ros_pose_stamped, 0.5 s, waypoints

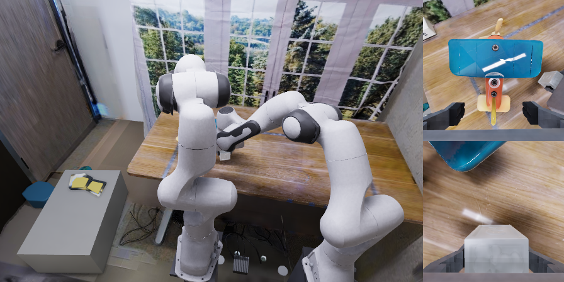R 481 225 69, 3 0 -100, 34 -94 2, 53. L 564 439 214, 14 -9 -99, -49 -87 0, 78. Camera -477 111 1025, 73 14 -67, 19 -98 0
right_pose: {position: {x: 0.4808, y: 0.2250, z: 0.0690}, orientation: {x: 0.985, y: 0.174, z: 0.015, w: 0.005}}
right_gripper: {position: 0.0529}
left_pose: {position: {x: 0.5641, y: 0.4391, z: 0.2139}, orientation: {x: 0.964, y: -0.253, z: 0.081, w: 0.023}}
left_gripper: {position: 0.0780}

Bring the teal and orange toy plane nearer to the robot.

right_pose: {position: {x: 0.4704, y: 0.2165, z: 0.0737}, orientation: {x: 0.984, y: 0.176, z: -0.001, w: 0.002}}
right_gripper: {position: 0.0430}
left_pose: {position: {x: 0.5643, y: 0.4392, z: 0.2137}, orientation: {x: 0.964, y: -0.253, z: 0.081, w: 0.023}}
